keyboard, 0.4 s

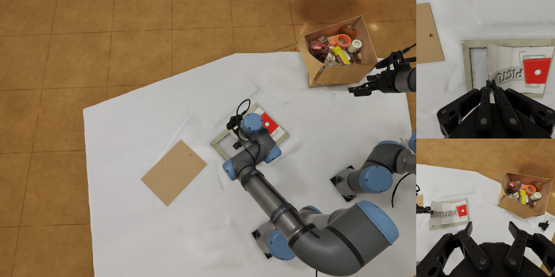R 577 841 450, -24 88 41, 85 -1 53, 88. L 158 1137 290, 1 100 0, 75 0 66, 9. Camera 1265, -1 96 27, 100 1 0

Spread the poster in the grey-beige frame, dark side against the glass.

L> f1 s1 x9
